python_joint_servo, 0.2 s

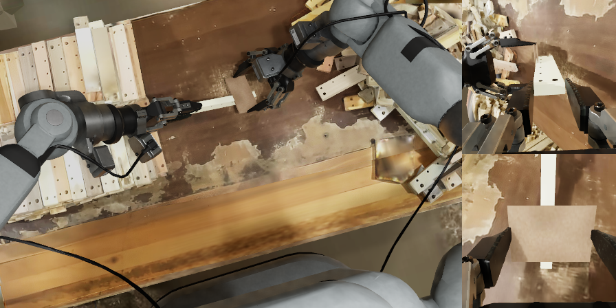R joints -31 56 -19 60 3 10 -67, 434 -103 56, -7 67 -74, 99 13 2, 75. L joints 23 -48 45 -81 58 -39 5, 415 4 116, 8 -78 -62, -7 62 -78, 30. Camera 136 4 1257, 15 -4 -99, -26 -96 0
right.servo_j([-0.545, 0.978, -0.334, 1.039, 0.046, 0.174, -1.167])
right.gripper.move(0.075)
left.servo_j([0.409, -0.835, 0.778, -1.411, 1.007, -0.688, 0.088])
left.gripper.move(0.030)

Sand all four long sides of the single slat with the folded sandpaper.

right.servo_j([-0.554, 0.971, -0.334, 1.166, 0.045, 0.055, -1.161])
right.gripper.move(0.035)
left.servo_j([0.410, -0.834, 0.777, -1.411, 1.008, -0.687, 0.083])
left.gripper.move(0.000)
